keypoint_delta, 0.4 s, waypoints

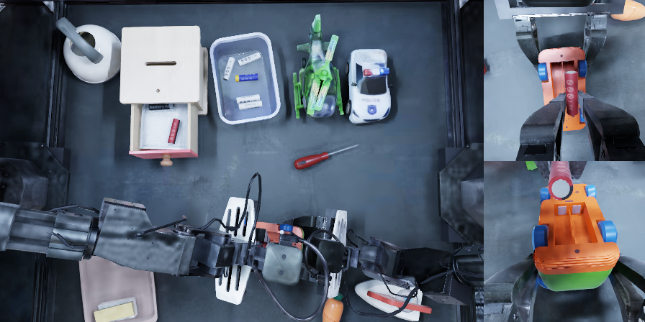R 60 703 -81, -82 55 14, 16 0 99, 60. L 16 625 -82, 50 86 -9, -14 -2 -99, 13. Camera 749, -4 99 11, 100 4 0

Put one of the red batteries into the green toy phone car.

R500500500507500540493500460 L509529497500501512496500487
